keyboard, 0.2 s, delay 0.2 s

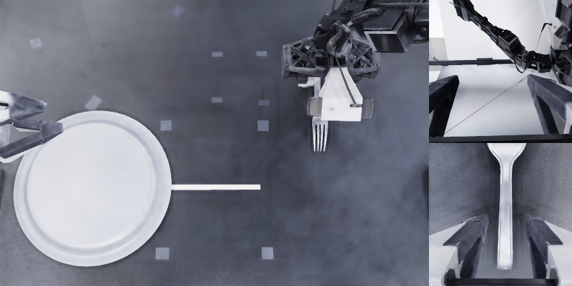R 173 769 336, 0 100 0, -100 0 0, 30. L -182 464 163, 100 1 3, -1 100 0, 60. Camera 785, -1 96 28, 100 1 0

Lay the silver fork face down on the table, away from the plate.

R> d4 r24 s2
